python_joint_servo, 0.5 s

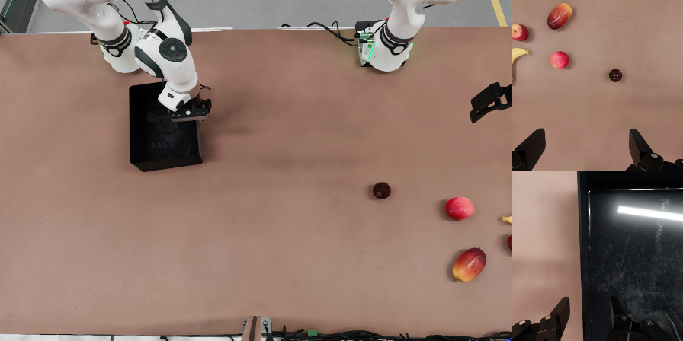R joints 16 6 29 -149 -11 153 47, 299 -218 80, 2 -5 -100, 15 -99 6, 49. L joints -3 -2 -3 -87 3 85 -7, 538 497 512, 0 6 -100, 2 -100 -6, 89. Camera 846 30 1064, -33 -2 -94, -1 100 -2
right.servo_j([0.276, 0.098, 0.506, -2.603, -0.187, 2.665, 0.815])
right.gripper.move(0.049)
left.servo_j([-0.059, -0.036, -0.049, -1.517, 0.055, 1.479, -0.114])
left.gripper.move(0.089)

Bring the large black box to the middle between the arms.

right.servo_j([0.288, 0.129, 0.488, -2.595, -0.196, 2.689, 0.819])
right.gripper.move(0.000)
